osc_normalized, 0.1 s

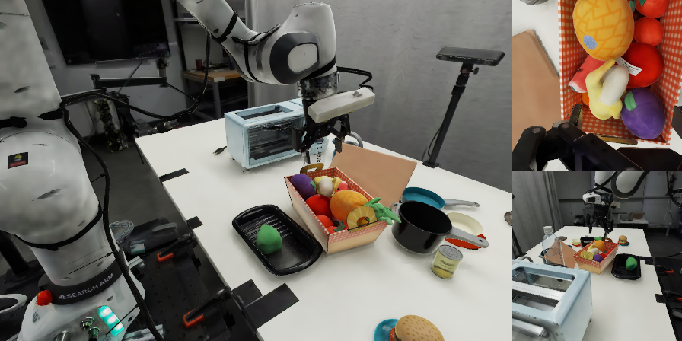R 561 -40 197, 16 -5 -98, -95 27 -17, 88. Camera 97 -456 503, 45 74 -49, 84 -54 -4

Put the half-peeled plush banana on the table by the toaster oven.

[0.005, -0.003, -0.017, -0.005, -0.005, 0.035, -1.00]
